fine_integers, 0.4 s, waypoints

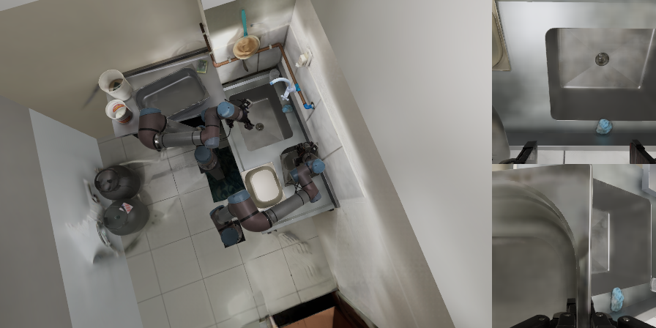R 618 107 219, -1 59 -80, 1 80 59, 11. L 368 349 387, 48 0 -88, 0 100 0, 88. Camera 161 -149 1784, 6 17 -98, 94 -34 0
61794,10740,21915,-55,-29727,-9784,1130,36774,34893,38694,-8,26436,65,8758

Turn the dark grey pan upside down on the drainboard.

62011,8965,27515,84,-27096,-15689,12,36774,34893,38698,-8,26436,65,8760
